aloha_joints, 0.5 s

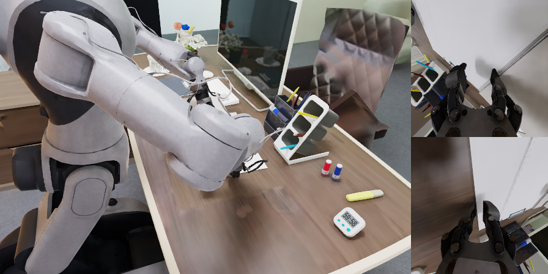R joints -18 -39 -12 -94 -145 -30 -30, 361 -148 20, 5 40 -91, 11 91 41, 15. L joints 39 -46 -15 -83 153 -20 36, 404 128 29, 13 -57 -81, -18 79 -58, 50. Camera 51 -771 675, 27 76 -59, 94 -35 -1
[0.684, -0.800, -0.269, -1.448, 2.679, -0.349, 0.629, 0.41, -0.310, -0.679, -0.217, -1.649, -2.531, -0.520, -0.519, 0.12]

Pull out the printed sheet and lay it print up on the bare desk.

[0.686, -0.803, -0.265, -1.448, 2.681, -0.353, 0.628, 0.41, -0.318, -0.687, -0.219, -1.637, -2.531, -0.513, -0.511, 0.12]
